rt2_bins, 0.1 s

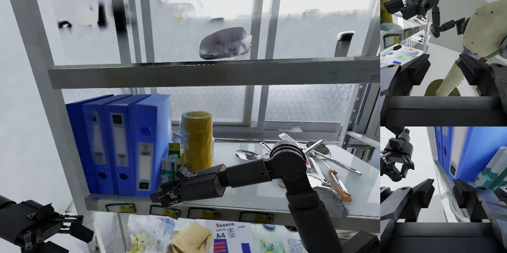R 494 102 70, 33 82 -47, 92 -40 -5, 36. L 363 269 37, -25 -95 -19, -92 17 36, 54. Base. Camera 106 1 403, 95 3 -32, 2 -100 -2

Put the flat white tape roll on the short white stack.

0 129 125 127 126 128 123 141 128 128 128 128 128 128 74 128 128 128
